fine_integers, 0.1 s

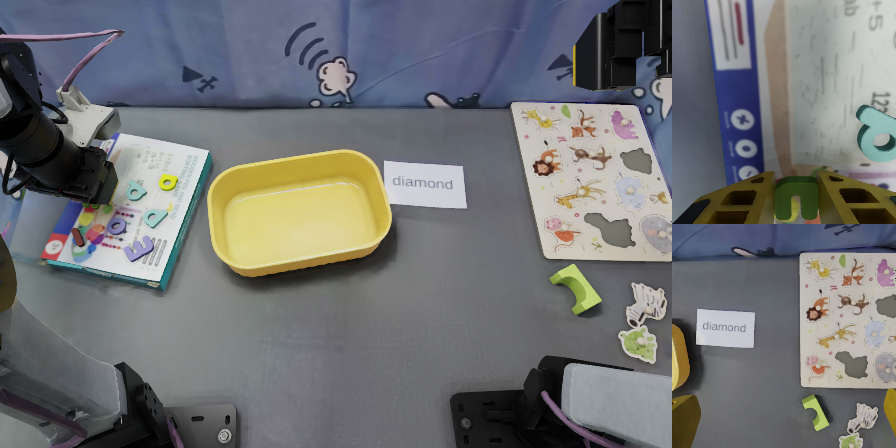R 273 -272 310, 47 0 -88, -1 -100 0, 94. L 312 330 56, 11 -2 -99, -24 -97 -1, 21. Camera -25 33 625, 44 -5 -90, -5 -100 3
27328,-27220,30997,-30474,190,-7569,9440,31170,32968,5563,31078,-3765,1818,2070

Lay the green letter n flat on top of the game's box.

27319,-27224,30998,-30476,192,-7566,9440,31372,33162,5109,30958,-3859,1995,939
